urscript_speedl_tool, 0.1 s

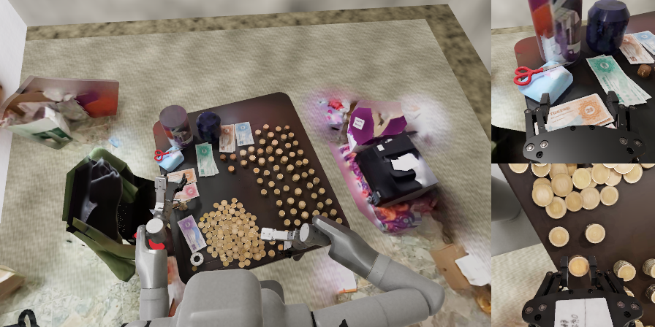R 131 1198 268, -33 94 6, 14 -1 99, 24. L -298 1128 540, 8 24 97, 100 0 -8, 70. Camera 1238, -1 88 47, 100 1 0

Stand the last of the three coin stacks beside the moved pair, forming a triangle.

speedl(in_tool([-0.012, 0.001, 0.017, 0.00, 0.00, 0.00]), a=5) # right
rq_move(214) # right
speedl(in_tool([0.000, 0.000, 0.000, 0.00, 0.00, 0.00]), a=5) # left
rq_move(0) # left
